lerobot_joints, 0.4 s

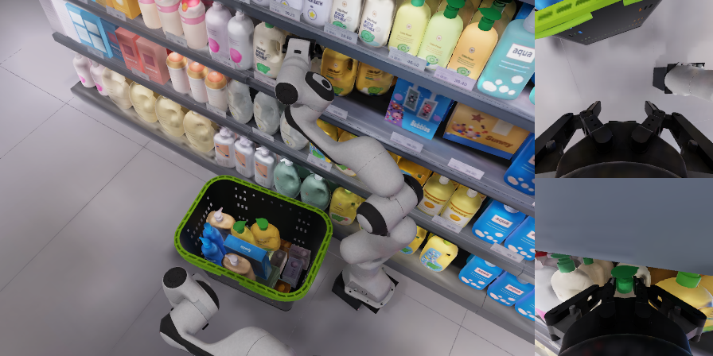R joints -31 -17 19 -91 -59 122 18, 530 -528 975, 44 -87 -22, -89 -45 0, 31. L joints -1 -40 0 -154 1 112 46, 322 304 444, -5 2 -100, -100 3 5, 85. Camera -166 485 1991, 36 -42 -83, -76 -65 0
{"right_j1.pos": -31.4, "right_j2.pos": -16.6, "right_j3.pos": 19.1, "right_j4.pos": -91.2, "right_j5.pos": -58.8, "right_j6.pos": 122.3, "right_j7.pos": 18.2, "right_grip.pos": 37, "left_j1.pos": -0.7, "left_j2.pos": -39.6, "left_j3.pos": -0.2, "left_j4.pos": -154.0, "left_j5.pos": 1.0, "left_j6.pos": 111.5, "left_j7.pos": 45.7, "left_grip.pos": 100}

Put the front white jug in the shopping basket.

{"right_j1.pos": -31.5, "right_j2.pos": -15.8, "right_j3.pos": 19.5, "right_j4.pos": -90.0, "right_j5.pos": -59.5, "right_j6.pos": 122.4, "right_j7.pos": 18.4, "right_grip.pos": 20, "left_j1.pos": -0.7, "left_j2.pos": -39.6, "left_j3.pos": -0.2, "left_j4.pos": -154.0, "left_j5.pos": 1.0, "left_j6.pos": 111.5, "left_j7.pos": 45.7, "left_grip.pos": 100}
